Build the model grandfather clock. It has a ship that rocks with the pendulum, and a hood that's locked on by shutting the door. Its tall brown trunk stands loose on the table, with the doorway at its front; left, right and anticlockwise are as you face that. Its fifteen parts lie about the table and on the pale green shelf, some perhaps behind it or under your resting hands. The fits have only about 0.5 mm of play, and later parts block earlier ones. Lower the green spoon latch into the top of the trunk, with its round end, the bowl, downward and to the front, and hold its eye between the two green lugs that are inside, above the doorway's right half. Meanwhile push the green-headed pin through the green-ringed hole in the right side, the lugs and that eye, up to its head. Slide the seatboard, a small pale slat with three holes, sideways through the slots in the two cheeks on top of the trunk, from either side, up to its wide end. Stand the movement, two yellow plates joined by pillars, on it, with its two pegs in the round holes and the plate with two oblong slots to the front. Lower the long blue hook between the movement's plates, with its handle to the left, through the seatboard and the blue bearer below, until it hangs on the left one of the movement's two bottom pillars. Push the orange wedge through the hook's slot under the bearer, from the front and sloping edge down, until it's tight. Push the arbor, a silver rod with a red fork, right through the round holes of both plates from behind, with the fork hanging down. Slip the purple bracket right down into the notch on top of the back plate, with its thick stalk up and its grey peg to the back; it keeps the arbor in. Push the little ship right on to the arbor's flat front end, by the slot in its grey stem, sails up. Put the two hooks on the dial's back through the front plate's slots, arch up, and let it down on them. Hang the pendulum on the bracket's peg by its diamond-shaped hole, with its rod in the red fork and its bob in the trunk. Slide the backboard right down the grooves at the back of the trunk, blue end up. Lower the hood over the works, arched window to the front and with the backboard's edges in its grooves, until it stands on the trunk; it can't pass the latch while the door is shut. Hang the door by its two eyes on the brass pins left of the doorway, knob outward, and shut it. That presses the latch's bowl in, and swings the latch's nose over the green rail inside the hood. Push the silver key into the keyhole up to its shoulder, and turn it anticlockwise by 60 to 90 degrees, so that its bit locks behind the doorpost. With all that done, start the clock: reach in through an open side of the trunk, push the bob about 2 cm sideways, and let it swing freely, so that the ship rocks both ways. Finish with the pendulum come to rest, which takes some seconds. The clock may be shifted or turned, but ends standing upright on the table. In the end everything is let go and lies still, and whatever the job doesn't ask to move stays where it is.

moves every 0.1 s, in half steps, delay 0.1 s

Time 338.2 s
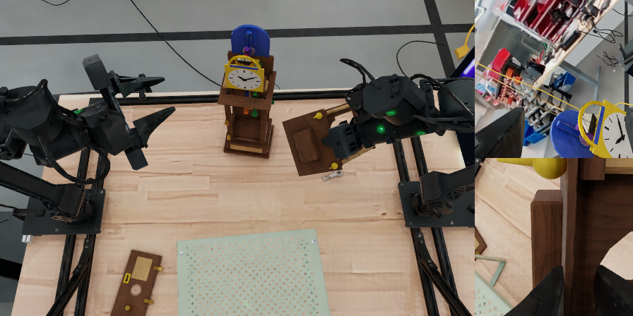C566 R535672334429569516566556549013 L463634334584508554518589459048

R479480487490518513490 L495546485511492522500
R477486488493514512490 L505546487506492517500
R468486487493514512490 L515558484505492519500
R463484481491518516490 L519574480505492524500
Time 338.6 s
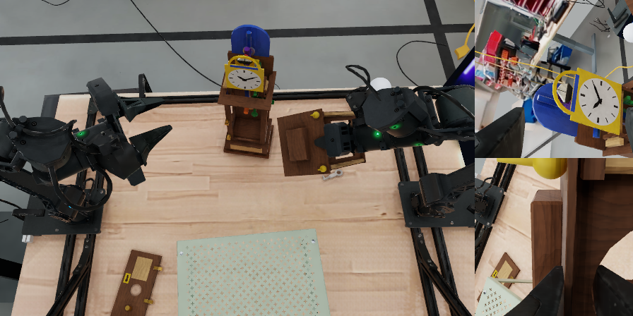C566 R529669331425563521566565538013 L463645330579517558506593465048

R475490488494512510490 L513548488505494515500
R476492490494512509490 L512546487506494513500
R468490489494516510490 L511558483508492516500
R461488484492518514490 L515574478511490522500
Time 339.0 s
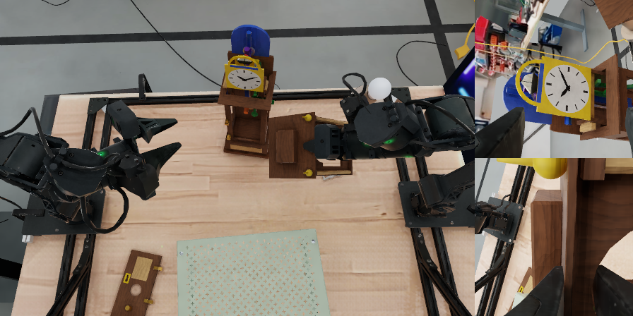C566 R523667328423558526564572528013 L465655327574523563497595469048

R473490491494514510490 L510550487507492514500
R470490494493518512490 L504520495502496505500
R460486492489526517490
R453484494487530523490
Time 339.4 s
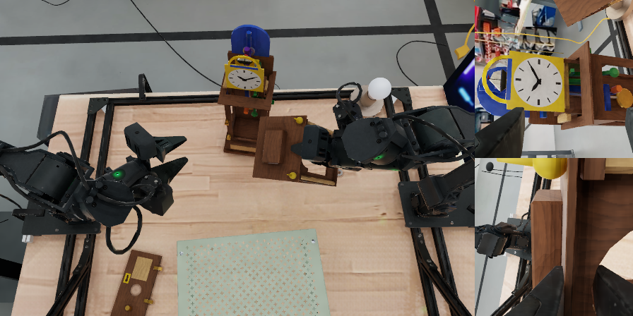C566 R517665326422552534559579516013 L465661325571525566492596472048

R456484497487530523490
R460486503487530523490
R461486506487532523490
R462490508487532523490
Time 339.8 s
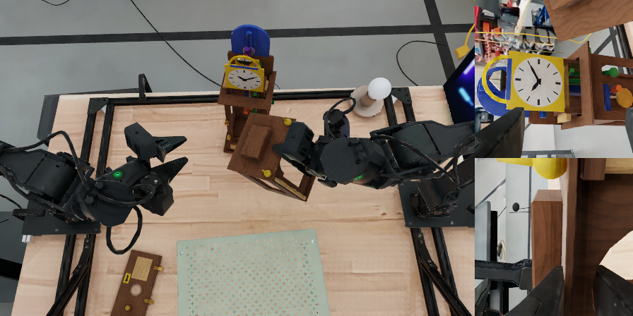C566 R508662325423543546547588497013 L466661325571525566492596472048

R463492511489530521490
R467492512488530523490
R469492513488530523490
R469494513488530523490
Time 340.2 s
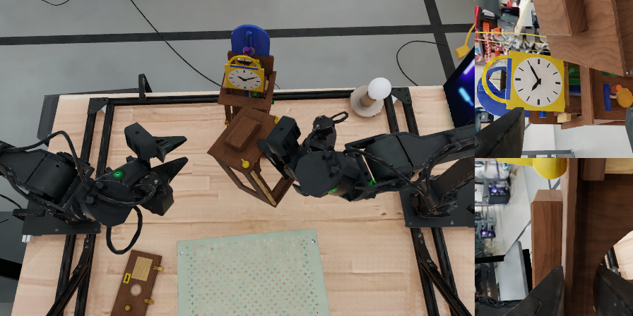C566 R501661327428536559530593481013 L466661325571525566492596472048

R472494515490528524490
R484496508494518515490
R486498507497514514490
R484498507496516516490
